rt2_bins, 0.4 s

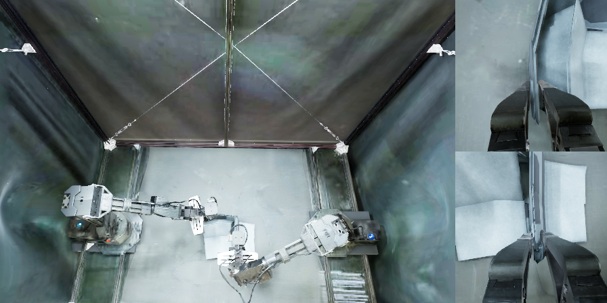R -78 -43 76, 53 1 -85, 1 -100 -1, 7. L 48 69 64, 11 -54 -83, -98 -18 -1, 6. Camera -225 13 1247, 45 -1 -89, 1 -100 2

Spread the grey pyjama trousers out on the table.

0 128 128 129 128 128 128 255 128 127 129 128 128 128 255
